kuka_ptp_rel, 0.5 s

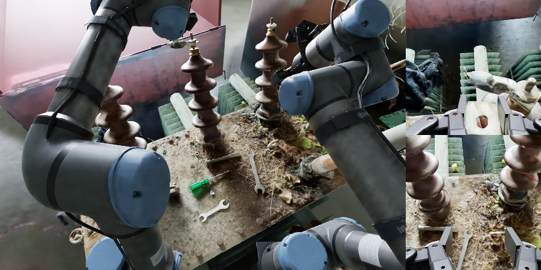R joints -72 -66 -103 -69 91 -2, 456 -267 460, 50 17 -85, 32 -95 0, 60. L joints -101 -100 -63 -76 106 -28, 641 87 534, 54 18 -83, 35 -94 3, 36. Camera -112 -13 903, 63 1 -78, -1 -100 -2

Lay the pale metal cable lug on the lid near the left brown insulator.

R: PTP_REL {A1 -0.02, A2 -17.08, A3 17.01, A4 -1.47, A5 13.10, A6 -15.86}
R: GRIP(60.2)
L: PTP_REL {A1 4.90, A2 19.93, A3 -24.45, A4 7.38, A5 -1.29, A6 5.76}
L: GRIP(0.0)
